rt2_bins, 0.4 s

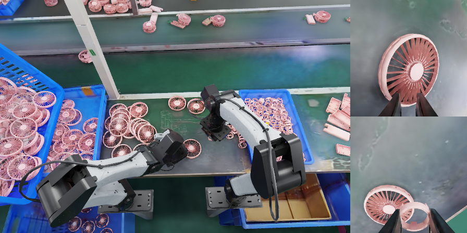R 219 -141 99, -1 1 -100, -76 -64 0, 26. L 182 -25 46, 41 -51 -76, 27 -73 63, 16. Camera -119 3 825, 52 0 -86, -3 -100 -2

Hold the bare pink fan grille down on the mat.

0 123 161 119 127 128 124 202 126 132 128 101 132 152 255
